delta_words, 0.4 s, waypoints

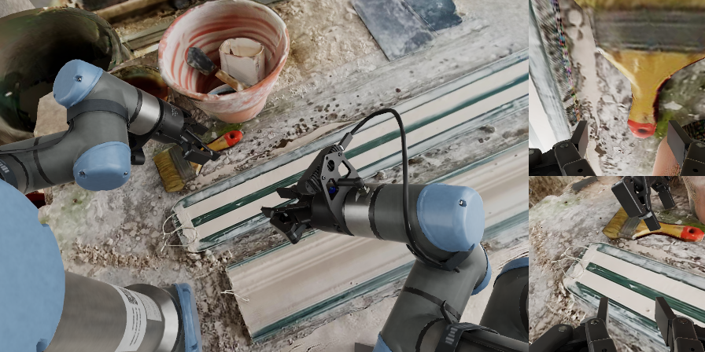R -16 623 200, -70 66 29, 54 22 81, 42. L -159 712 365, 49 87 9, -43 15 89, 71. Camera 767, -5 93 37, 100 6 0

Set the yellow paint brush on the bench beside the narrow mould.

R right 0 open 1 L left 41 up 48 near 33 tipaway 0 close 1
